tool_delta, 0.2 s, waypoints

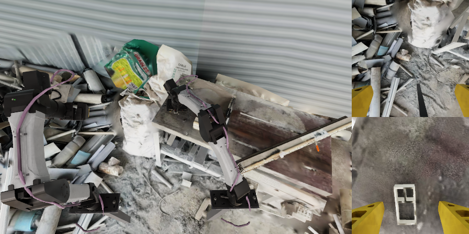R 14 887 664, 0 94 34, 100 -1 5, 62. L -399 597 423, -3 88 48, 100 2 2, 94. Camera 905, 1 83 56, 100 -1 0

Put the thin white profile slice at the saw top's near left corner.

R494497518502499497501 L500500500500500500501
